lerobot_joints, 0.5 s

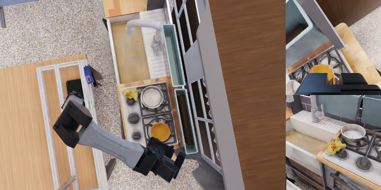R joints -42 110 86 -49 -17 -6, 321 -223 68, 41 3 -91, -50 -83 -25, 3. Camera 291 -72 962, 1 5 -100, 98 -17 0
{"j1.pos": -41.7, "j2.pos": 109.9, "j3.pos": 86.2, "j4.pos": -48.9, "j5.pos": -17.3, "j6.pos": -5.6, "grip.pos": 4}

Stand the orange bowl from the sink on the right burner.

{"j1.pos": -41.7, "j2.pos": 110.3, "j3.pos": 84.6, "j4.pos": -47.0, "j5.pos": -17.3, "j6.pos": -5.7, "grip.pos": 0}
